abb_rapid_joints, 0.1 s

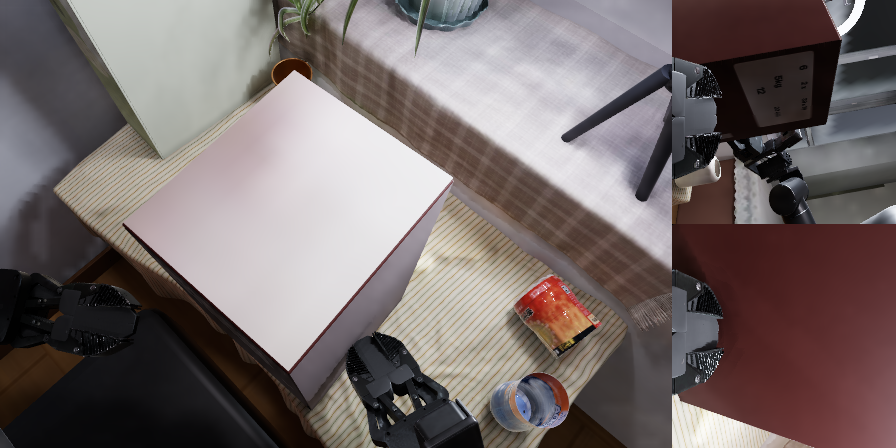R joints 26 -41 4 -113 -12 1 51, 297 -136 150, 29 85 -44, 95 -32 0, 0. L joints 49 40 -19 -101 -7 -60 -6, 122 65 243, 56 -82 11, -80 -57 -17, 0. Camera 189 -185 768, 30 28 -91, 68 -73 0
T_ROB_R: MoveAbsJ [25.8,-40.6,3.7,-112.6,-12.1,0.6,50.8], vmax, fine, tool0;
T_ROB_R: g_MoveTo 0.0;
T_ROB_L: MoveAbsJ [49.4,40.3,-19.0,-101.3,-7.0,-60.1,-6.4], vmax, fine, tool0;
T_ROB_L: g_MoveTo 0.0;

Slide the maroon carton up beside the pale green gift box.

T_ROB_R: MoveAbsJ [24.6,-39.7,5.4,-113.4,-11.8,1.4,50.5], vmax, fine, tool0;
